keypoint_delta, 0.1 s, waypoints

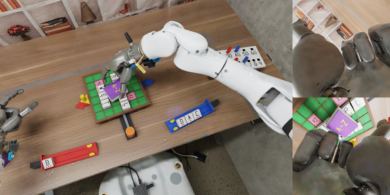R -105 639 353, 0 95 -33, 65 -25 -72, 91, tips -77 -113 230, -74 -222 229, -30 -138 133, -6 -138 135, 8 -150 123. L -408 641 296, 68 35 65, -74 34 59, 94, tips -80 113 220, -84 227 218, -35 150 122, -17 156 123, 5 158 114. Camera 783, 0 90 44, 100 0 0

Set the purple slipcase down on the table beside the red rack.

R498500501496500511516506515t500499500 L481496483496504497498507498
